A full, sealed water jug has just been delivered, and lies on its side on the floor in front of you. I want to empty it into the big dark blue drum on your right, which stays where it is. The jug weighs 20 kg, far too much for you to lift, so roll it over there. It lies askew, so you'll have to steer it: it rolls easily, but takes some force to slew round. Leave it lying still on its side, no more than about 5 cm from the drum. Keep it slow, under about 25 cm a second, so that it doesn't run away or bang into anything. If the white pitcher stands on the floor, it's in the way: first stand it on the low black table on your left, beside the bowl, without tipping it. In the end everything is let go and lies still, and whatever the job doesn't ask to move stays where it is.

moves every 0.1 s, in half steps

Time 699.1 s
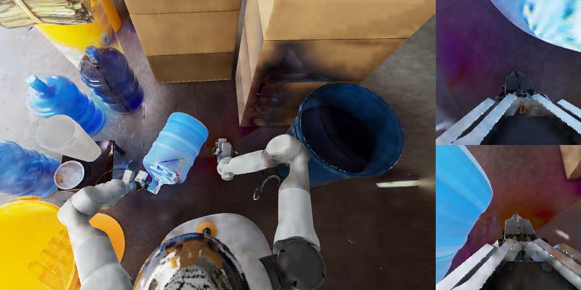C570 R503801361484572567599515508000e566670304 L408832304536590524590473466000e393679257

R498510506e477496506
R498510506e473494508
R498504510
R500502510
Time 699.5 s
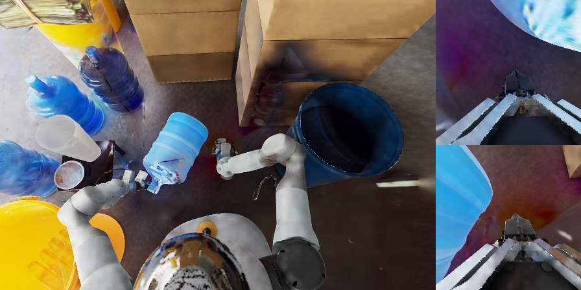C570 R503803362484572567599515508000e563670305 L408832304536590524590473466000e393679257

R501502506
hold
hold
R500504497
R500504497
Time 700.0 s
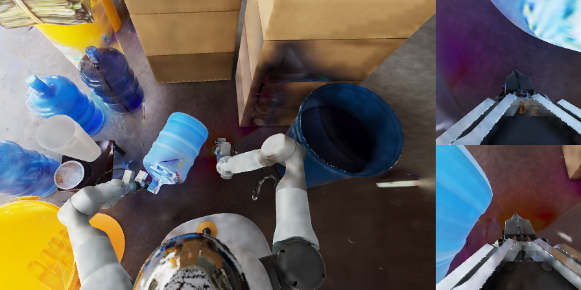C570 R503803363484572567599515508000e563670305 L408832304536590524590473466000e393679257

hold
hold
L508500496501500498500
L515500493501502496500
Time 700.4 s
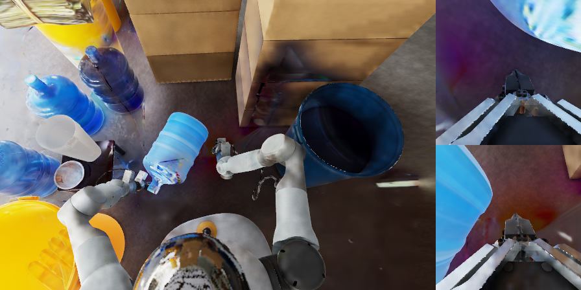C570 R503803363484572567599515508000e562670305 L408832304536590525590474466000e393679257

L522500489499502492500
L527500485497504491500
L535502481495504489500
L543502476495506487500
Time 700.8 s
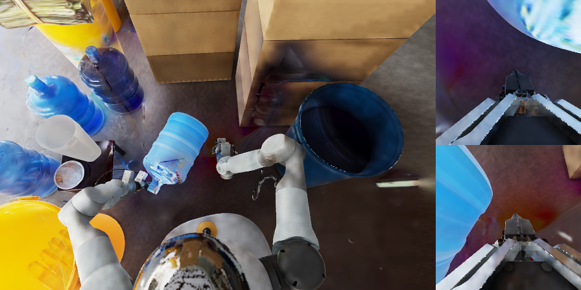C570 R503803363484572567599515508000e562670305 L409832304538589525589471465000e393680256

L553502473494506484500
L558504470494508484500
L562506467494508484500
L556508468493508485500
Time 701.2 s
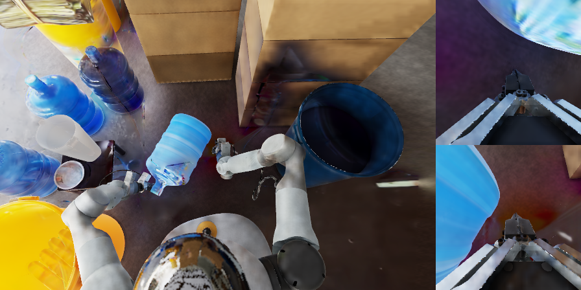C570 R503803363484572567599515508000e562670305 L418832301548585520584461463000e394683256

L549508471495506487500
L540506477495506487500
L500500500500500500500
L500500500500500500500
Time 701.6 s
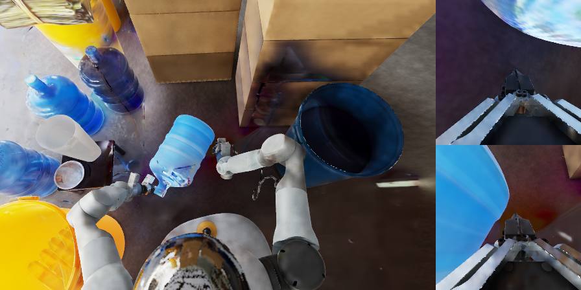C570 R503803363484572567599515508000e562670305 L423833298552583517582456462000e396686255

L499490504
L500494503
L493496507
L484498509
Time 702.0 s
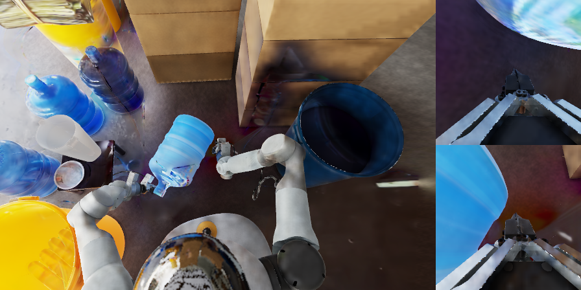C570 R503803363484572567599515508000e562670305 L423832298555582516580454462000e396686255

L482498509
L487498505
L488498506
L488498506
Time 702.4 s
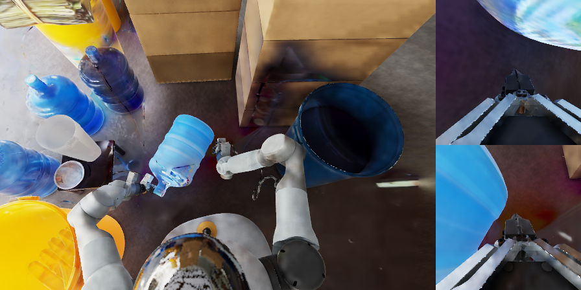C570 R503803363484572567599515508000e562670305 L423832298555582516580454462000e396686255

L488498506
L488498506
L489498505
L493500503
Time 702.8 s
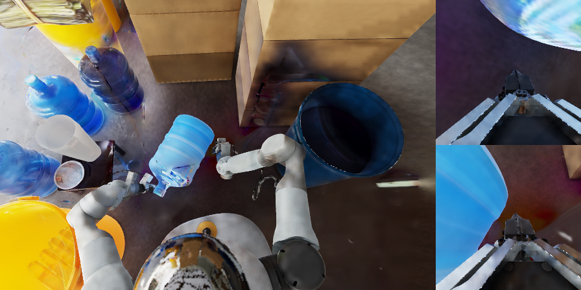C570 R503803363484572567599515508000e562670305 L421832299554582517581455462000e396686255

hold
hold
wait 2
L504500498
L506500495500502497500
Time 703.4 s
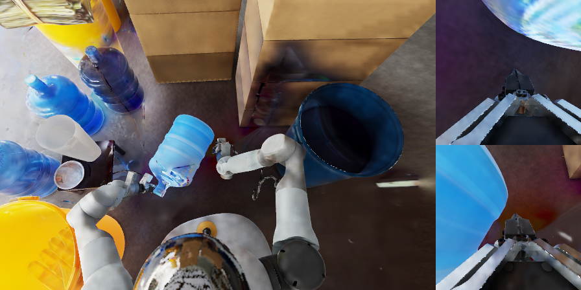C570 R503803363484572567599515508000e562670305 L421832299554582517581455461000e396686255

L510500492
L509502494501502496500
L516504491499502494500
L517504493497502493500
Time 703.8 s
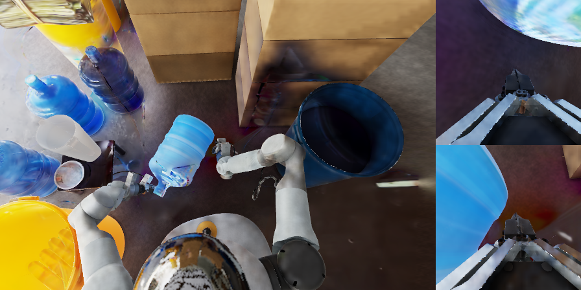C570 R503803363484572567599515508000e562670305 L422832298556581516579453461000e396688254

L519502494497502493500
L518502495499502494500
L518502491497502493500
L521502490497502493500
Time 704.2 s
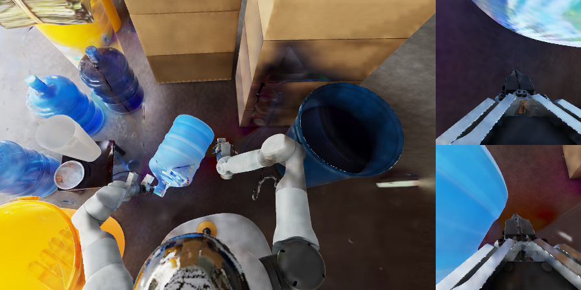C570 R503803363484572567599515508000e562670305 L425832297560579515576449460000e398690253

L524502490497504493500
L528502488499504492500
L532504486497504491500
L536504484497504491500
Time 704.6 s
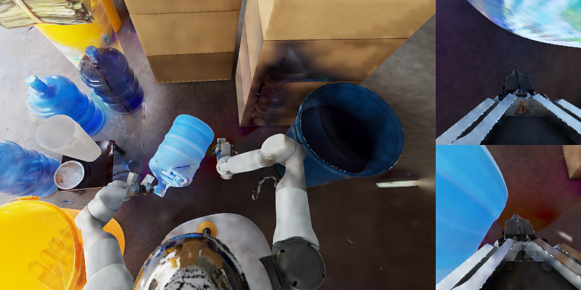C570 R503803363484572567599515508000e562670305 L426832297562577514574447459000e400693252

L538506480495504489500
L543504476495504489500
L546506476495504489500
L551506472494506488500
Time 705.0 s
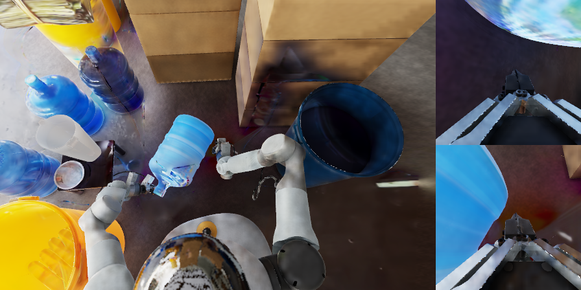C570 R503803363484572567599515508000e562670305 L427832296565575513572445459000e401696251

L555506470494506488500
L559506468495506487500
L563506466493506485500
L566506465493506485500
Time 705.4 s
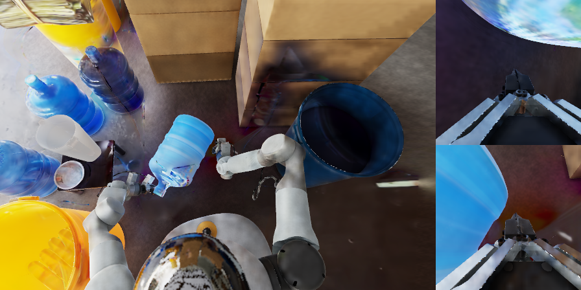C570 R503803363484572567599515508000e562670305 L428832296567573513571443458000e403699249

L567508464492506487500
L568508462492506487500
L572508460493508485500
L575508459493508485500
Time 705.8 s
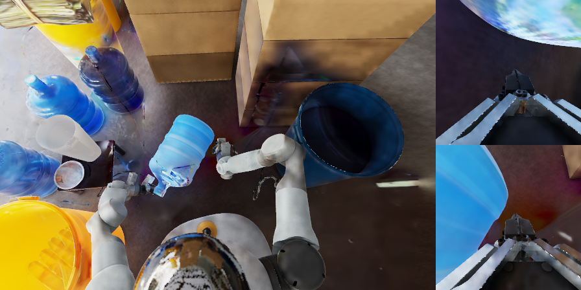C570 R503803363484572567599515508000e562670305 L428832296568572512569442458000e405701248

L573508458492508487500
L570508459492506487500
L500500500500500500500
L500500500
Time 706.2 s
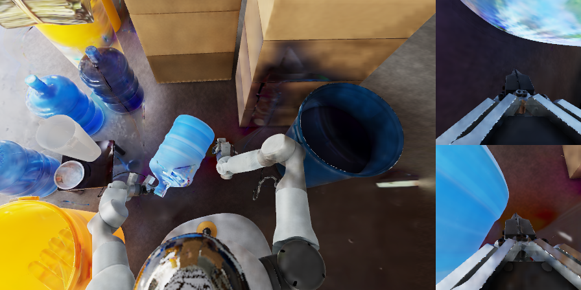C570 R503803363484572567599515508000e562670305 L429832296568572512569442458000e405702247

L489500505
L497496500
L504500501e513516492
L508500499e512512494
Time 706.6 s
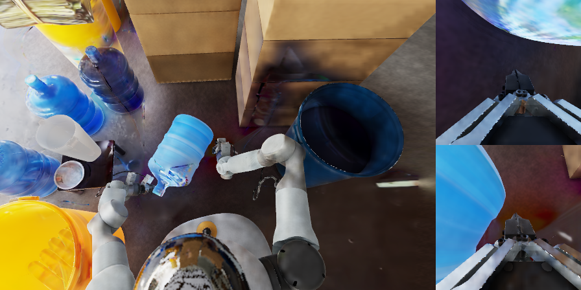C570 R503803363484572567599515508000e562670305 L427832296568573513570442458000e405702247

L508500499e511512495
L509500497e509510494
L509500497e509510494
L507500497e509510494
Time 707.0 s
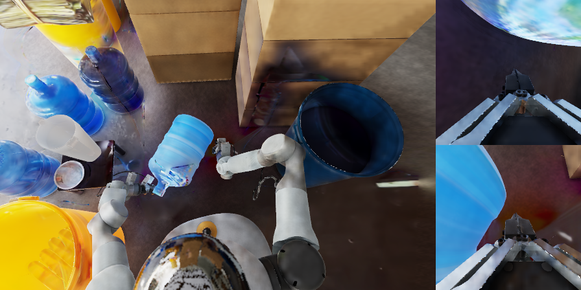C570 R503803363484572567599515508000e562670305 L428832296568572512569442458000e405702247

L504500498e509512494
Le509510494
Le506508495
Le506510495
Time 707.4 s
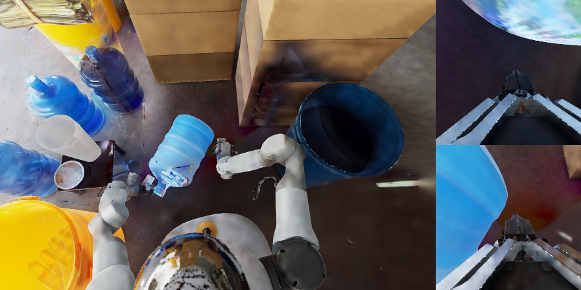C570 R503803363484572567599515508000e562670305 L428832296568572512569441458000e406702247

Le506510495
L498498503e506510495
Le506510495
Le509510494
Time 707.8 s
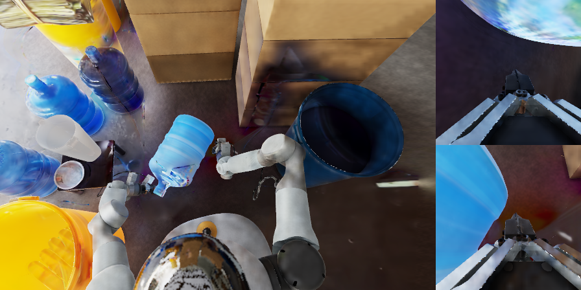C570 R503803363484572567599515508000e562670305 L428832296568572512569442458000e406702247

Le509510494
Le509510494
Le509510494
Le509510494
L500504500e500500500
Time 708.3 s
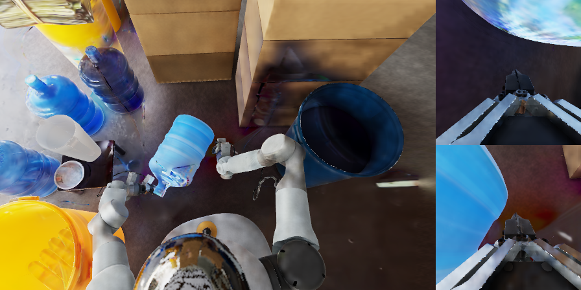C570 R503803363484572567599515508000e562670305 L428832296568572512569442458000e406702247

L500508500500498503500e494492505
L501512498503498507500e485482511
L504508498501498506500
L504506498502498504500
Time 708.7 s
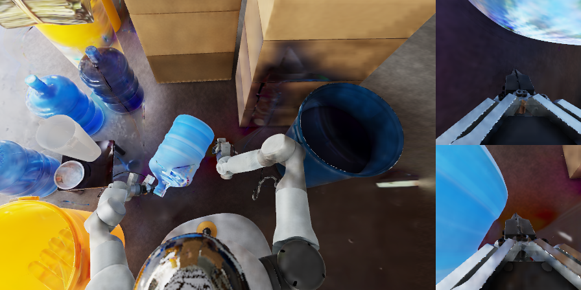C570 R503803363484572567599515508000e562670305 L428834297565575514572445458000e404699249

L504510498502498504500
L501506496
L502502497500500503500
L501500498501498506500
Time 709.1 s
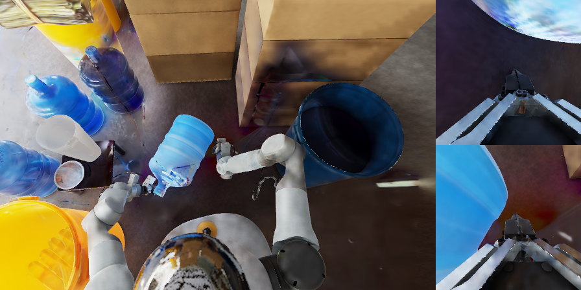C570 R503803363484572567599515508000e562670305 L427835297562576516575448459000e402697250

L505500496
L509500494500498503500
L512500494501500506500
L514500490501500506500
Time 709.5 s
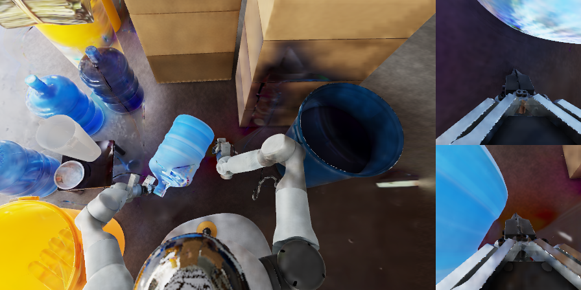C570 R503803363484572567599515508000e562670305 L426835297558579518578452459000e399693252

L520500489500498503500
L525500488499498502500
L528498488499500502500
L532498486500500500500
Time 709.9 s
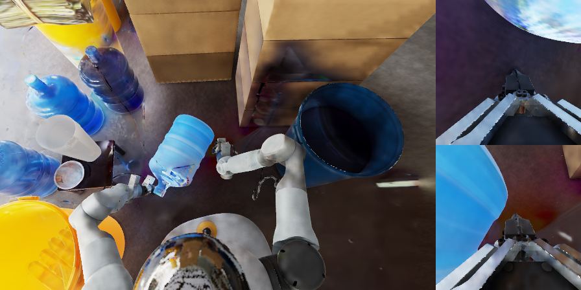C570 R503803363484572567599515508000e562670305 L423836298552583521582458461000e397688254

L537498485500500500500
L540498484500500500500
L545498480498502499500
L551500479500502497500
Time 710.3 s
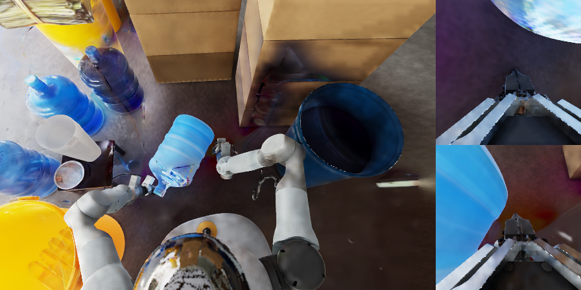C570 R503803363484572567599515508000e562670305 L421836299546585524586464463000e395685255

L554500479498502496500
L558500477498502496500
L560500476497502498500
L564500474497504493500
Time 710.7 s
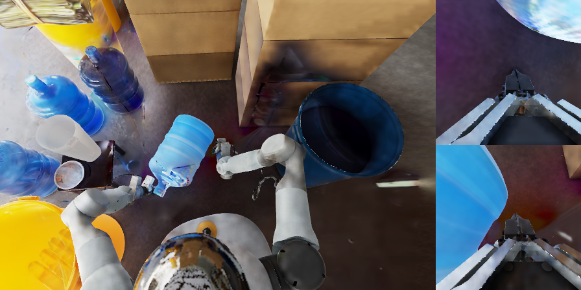C570 R503803363484572567599515508000e562670305 L419836299540588527589471465000e394682256

L569500475495506489500
L570500473495508487500
L566500475495506489500
L561502479497506491500
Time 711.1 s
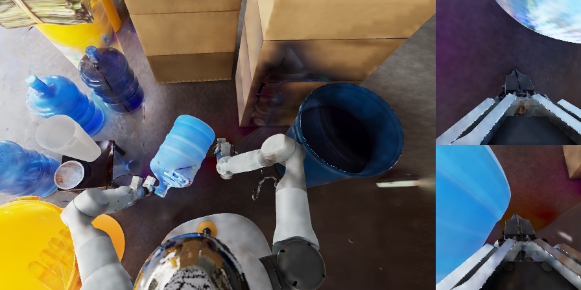C570 R503803363484572567599515508000e562670305 L421835299541587527588469464000e394682256

L555502480497506491500
L551502482497506491500
L545502485497504493500
L535502488499502494500
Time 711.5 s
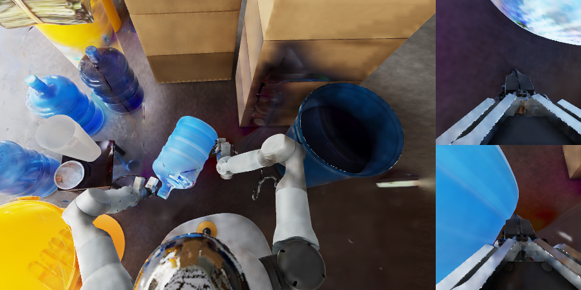C570 R503803363484572567599515508000e562670305 L426835297544586525587467463000e395682256

L523502492
hold
R478484511 L492500501
R470478515505498506500 L492500501
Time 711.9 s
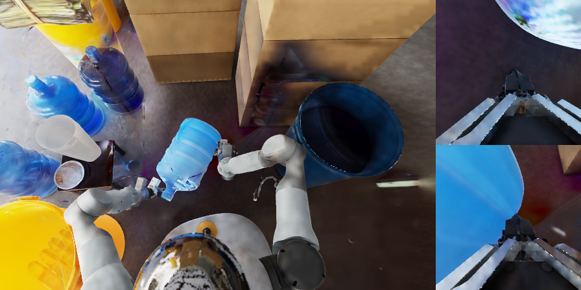C570 R505805361486574566599513506000e563671304 L430836296546585524586465463000e395683257

R475482512504498505500 L494500501
R484490506 L496500499
hold
R496498502
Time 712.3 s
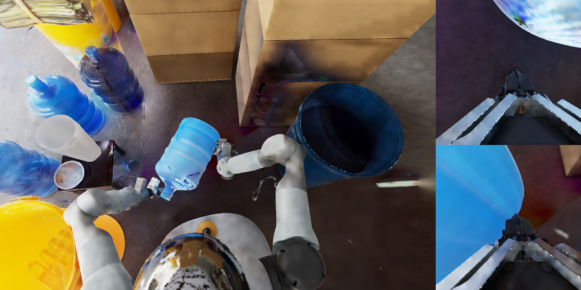C570 R504804362486573567599513507000e563671305 L429836296545586525586465463000e395683256

R488492506
R489494505
R492494504
R491494503
R491494503
R489492505 L503498500496502495500
R487492505 L507498497494506488500
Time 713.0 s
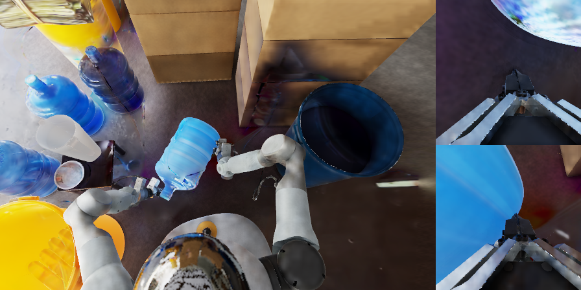C570 R504804362485573567599514507000e563671305 L429835295547585523585463462000e395683256

R484490506 L507498497496506485500
R484490506 L509500497496506485500
R484490506e481488506 L512500494495504487500
R484490506e478486507 L515500496495504487500
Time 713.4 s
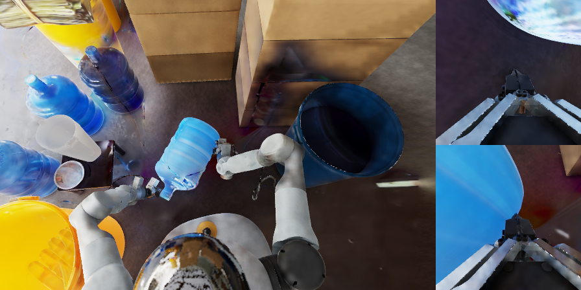C570 R504804362486573566599514506000e561670305 L431834293558580517578452460000e397689254

R484490506 L519500494494506484500
R484490506 L520500492496506485500
R484490506 L517500493496504488500
R484490506 L520500489495504487500
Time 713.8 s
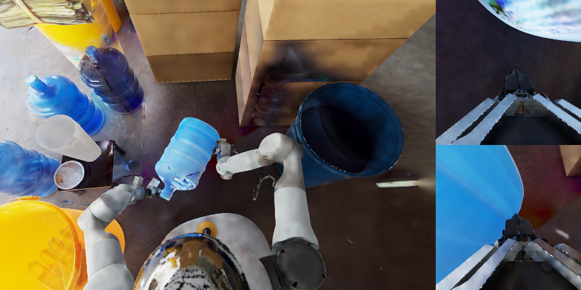C570 R504804362486573566599513506000e560669305 L435834291566574512572443459000e401694252

R484490506 L516502494497504491500
R484490506 L511502498499502494500
R484490506 L511498498497502493500
R484490506 L515500493497502493500
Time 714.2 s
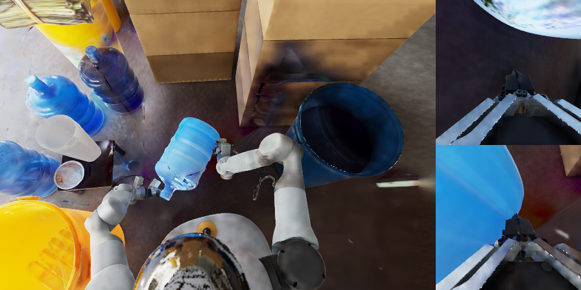C570 R504804362486573567599513506000e560669305 L438834289571570508567438459000e404700249

R484490506 L512502496499502494500
R484490506 L509500497499500494500
R484490506 L511502498
R484490506 L511504498
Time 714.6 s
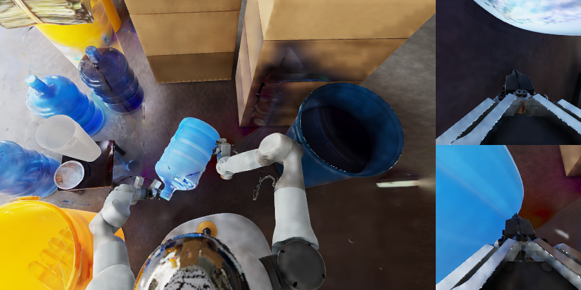C570 R504804362486573567599513506000e560669305 L439834288572569507565436459000e406702248

R484490506 L513502499
R484490506 L511502498
R484490506 L511500498500500500500
R484490506 L510498500500500503500
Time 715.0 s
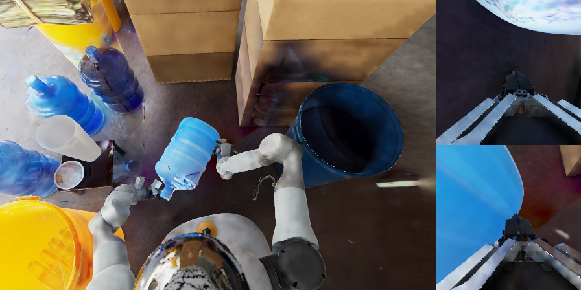C570 R504804362486573567599513506000e560669305 L439835288571570508566437459000e406701248

R484490506 L511498498500498503500
R484490506 L514496498500498503500
R484490506 L517496497500498503500
R484490506 L521494495499500502500
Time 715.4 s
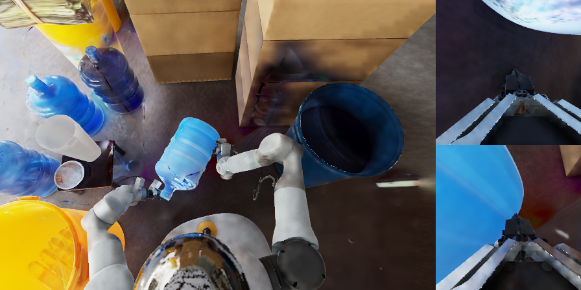C570 R504804362486573567599513506000e560669305 L437835289567574511571442460000e402696251

R484490506 L523494494500500500500
R484490506 L526494494500498500500
R484490506 L529494493500498500500
R484490506 L531492490
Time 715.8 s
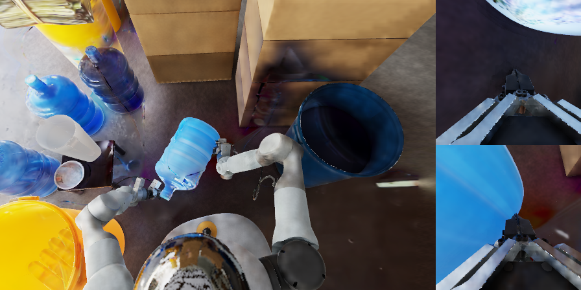C570 R504804362486573567599513506000e560669305 L436836290563577513574446460000e400693252

R484490506 L535492488
R484490506 L537492489497504493500
R484490506 L537492489497504493500
R484490506 L538494487497504493500
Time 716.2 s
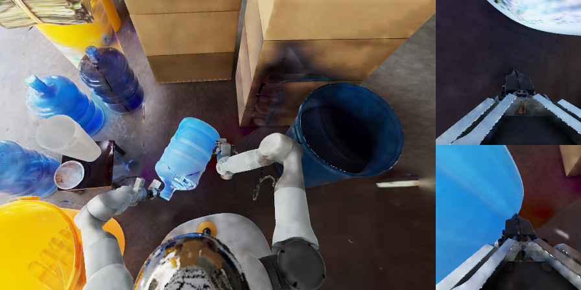C570 R504804362486573567599513506000e560669305 L435836290562577513575447460000e399692253

R484490506 L540494489499502492500
R484490506 L540492489499502492500
R484490506 L540492489499502492500
R484490506 L538494487497502491500
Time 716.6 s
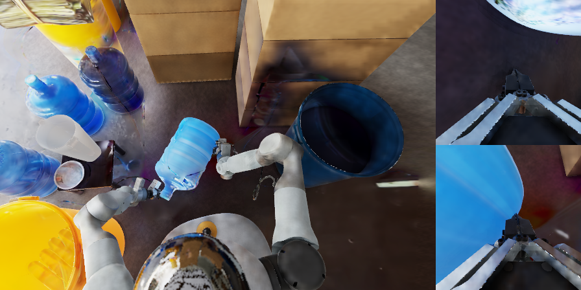C570 R504804362486573567599513506000e560669305 L435836290562578514575447460000e399691253

R484490506 L540494489497504491500
R484490506 L538494487497504491500
R484490506 L538494487497504493500
R484490506 L537494489497502493500
